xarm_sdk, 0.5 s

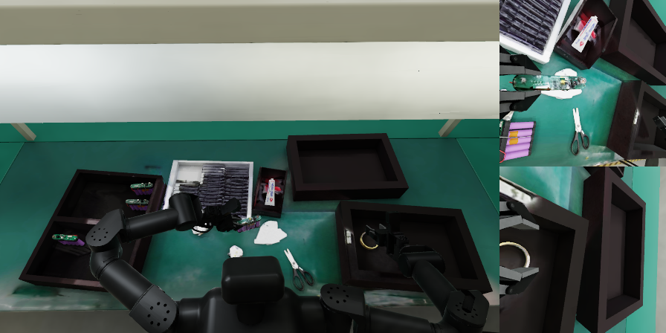R 381 -549 172, 70 6 -71, 8 -100 0, 56. L 392 45 213, 18 -62 -77, -96 -27 0, 21. Camera -94 1 1337, 57 0 -82, -1 -100 0
right.set_servo_cartesian([381.0, -549.2, 172.0, 180.0, -45.0, 4.6])
right.set_gripper_position(448)
left.set_servo_cartesian([391.6, 45.3, 213.4, -179.8, -40.0, -74.3])
left.set_gripper_position(171)

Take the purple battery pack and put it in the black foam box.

right.set_servo_cartesian([411.6, -475.7, 186.5, 186.1, -47.2, 11.7])
right.set_gripper_position(449)
left.set_servo_cartesian([391.9, 45.0, 214.0, -179.6, -40.1, -74.4])
left.set_gripper_position(33)
